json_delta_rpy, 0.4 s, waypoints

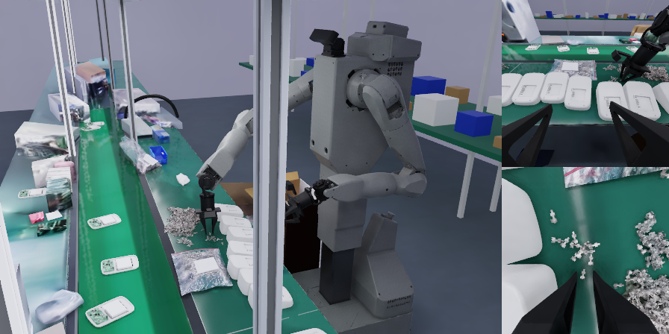R 662 62 14, 3 23 -97, 98 -17 -1, 25. L 451 256 139, 93 1 -36, 1 -100 -1, 89. Camera 1057 1634 883, -32 -88 -34, -94 34 0

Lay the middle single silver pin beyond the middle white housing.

{"right": {"position": {"x": -0.2, "y": 0.0, "z": 0.1}, "grip": 0.01}, "left": {"position": {"x": 0.0, "y": 0.0, "z": 2.1}}}
